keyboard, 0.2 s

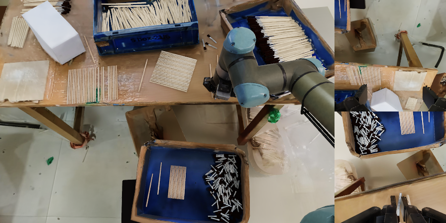R 188 794 397, 0 100 1, -97 0 23, 11. L -418 500 149, -6 87 48, -99 -1 -11, 88. Camera 1177, 0 92 38, 100 0 0

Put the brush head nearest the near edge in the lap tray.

R> x11
